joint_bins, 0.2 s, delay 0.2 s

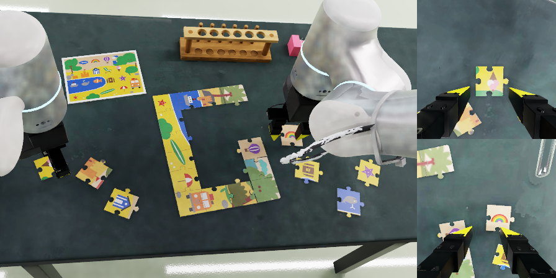R joints 46 -55 -31 107 -19 43 40, 607 -132 38, 0 0 -100, 1 -100 0, 49. L joints -18 -34 42 104 33 51 -123, 554 376 24, 0 0 -100, 91 41 0, 64. Camera 145 206 850, 48 -16 -86, -7 -99 15

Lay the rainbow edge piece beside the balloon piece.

127 128 128 128 128 128 128 196 128 128 128 128 128 128 128 194
